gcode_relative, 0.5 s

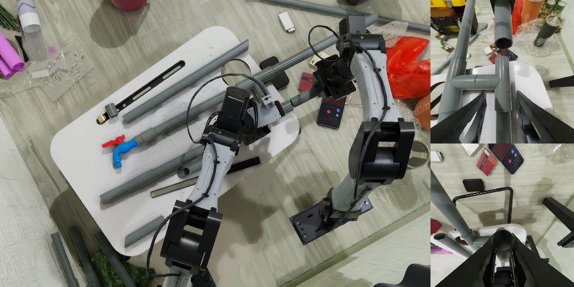R 296 -342 82, 1 27 -96, -100 3 0, 25. L 304 -187 51, 3 -68 -73, -100 1 -4, 50. Camera 151 42 1285, 12 -7 -99, -46 -89 0

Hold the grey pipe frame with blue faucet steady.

T1 G91 G1 X-1.1 Y-8.6 Z-14.8 A-11.1 B0.4 C-0.3 S0.0
T2 G91 G1 X-0.9 Y1.5 Z-23.3 A-5.4 B0.0 C0.0 S50.4
